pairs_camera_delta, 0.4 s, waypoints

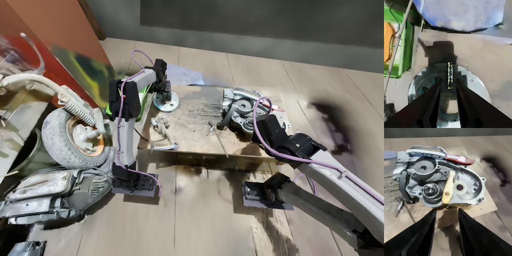R 302 12 595, 29 -25 92, 94 27 -22, 38. L -178 -240 923, 2 10 99, 100 -8 -1, 26. Camera 720, -5 -48 -87

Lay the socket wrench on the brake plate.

R: rotation rx=+0.1 ry=+0.0 rz=+0.0 grip=-1 | L: position x=+60 y=+47 z=-94 rotation rx=+0.5 ry=+3.9 rz=+7.0 grip=+1
